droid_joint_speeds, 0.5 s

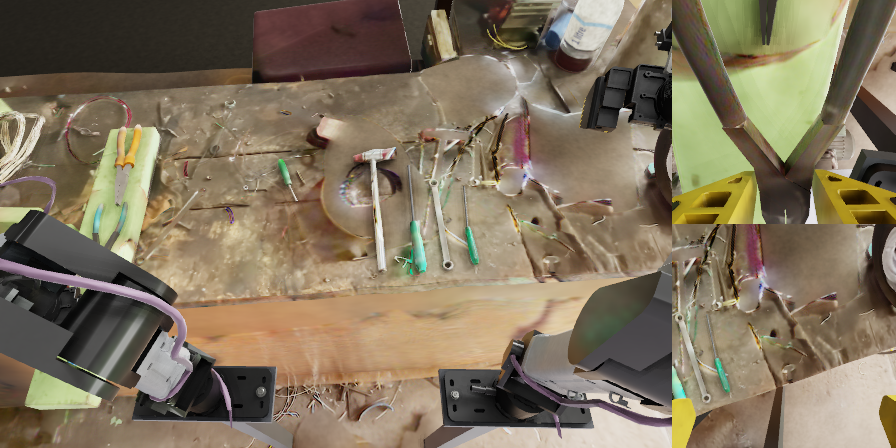R joints -27 78 96 -83 -5 -11, 257 -342 300, 43 -11 -90, -25 -97 0, 94. L joints 68 77 50 -64 -1 59, 70 418 83, -2 -1 -100, 17 -99 0, 28. Camera -120 -2 710, 51 5 -86, 2 -100 -4

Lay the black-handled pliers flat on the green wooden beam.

[0.00, 0.00, 0.00, 0.00, 0.00, 0.00, 0.00, 0.16, 0.13, -0.09, 0.21, -0.01, 0.21, 1.00]
